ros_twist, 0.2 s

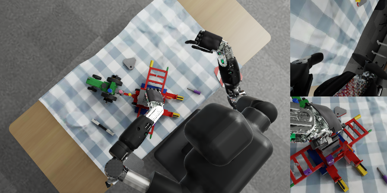R 393 -285 141, 65 33 -69, 54 44 72, 50, tips 15 12 147, -2 86 141, -2 40 81, -17 39 79, -33 39 78. L 330 24 124, 4 3 -100, 53 -85 -1, 16, tips 4 33 145, 19 74 135, 14 40 79, 28 40 75, 44 41 72. Camera 292 112 1104, 7 -7 -99, -70 -72 0

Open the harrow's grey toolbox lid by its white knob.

right_twist: {linear: {x: 0.000, y: 0.000, z: 0.000}, angular: {x: 0.00, y: 0.00, z: 0.00}}
right_gripper: {position: 0.048}
right_thumb: {thumb_x: 0.000, thumb_y: 0.000, thumb_z: 0.000}
right_index: {index_x: 0.000, index_y: 0.000, index_z: 0.000}
right_middle: {middle_x: 0.000, middle_y: 0.000, middle_z: 0.000}
right_ring: {ring_x: 0.000, ring_y: 0.000, ring_z: 0.000}
right_little: {little_x: 0.000, little_y: 0.000, little_z: 0.000}
left_twist: {linear: {x: 0.032, y: 0.018, z: 0.058}, angular: {x: -0.09, y: 0.15, z: 0.02}}
left_gripper: {position: 0.009}
left_thumb: {thumb_x: 0.000, thumb_y: 0.000, thumb_z: 0.000}
left_index: {index_x: 0.000, index_y: 0.000, index_z: 0.000}
left_middle: {middle_x: 0.000, middle_y: 0.000, middle_z: 0.000}
left_ring: {ring_x: 0.000, ring_y: 0.000, ring_z: 0.000}
left_little: {little_x: 0.000, little_y: 0.000, little_z: 0.000}
